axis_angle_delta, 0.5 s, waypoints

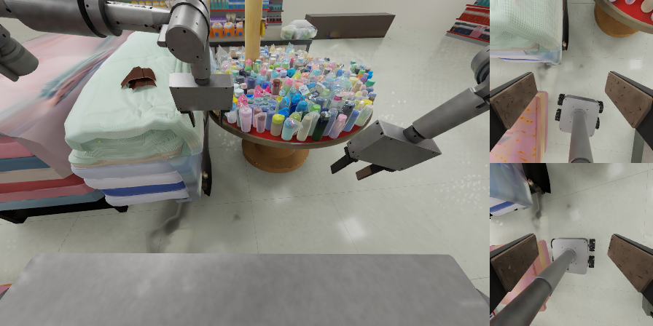R 378 -295 378, 18 28 -94, -4 -96 -29, 78. L 543 123 432, 32 13 -94, 18 -98 -8, 78. Base. Head 0 49. Camera 83 -1 751, 66 0 -75, 0 -100 0

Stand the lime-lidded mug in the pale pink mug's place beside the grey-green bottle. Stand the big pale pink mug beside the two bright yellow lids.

right position: 0.0 0.1 -0.1; rotation: -0.28 0.65 -0.70 0.1
left position: 0.0 0.1 0.0; rotation: -0.69 0.64 -0.34 0.1
base: 2.2 -0.9 0.7
